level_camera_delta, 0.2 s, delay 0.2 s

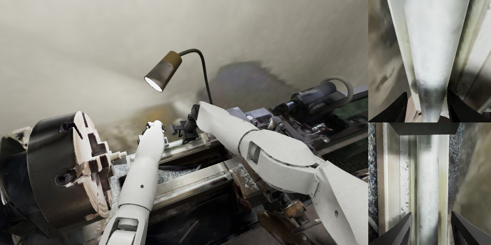R -8 740 582, -39 92 -1, -36 -14 92, 44. L -199 759 511, -38 92 7, 34 22 -91, 45. Base. Camera 778, 0 73 69, 100 0 0

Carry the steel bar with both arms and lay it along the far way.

R514444501501502499501 L508465489499499498501 B500500500
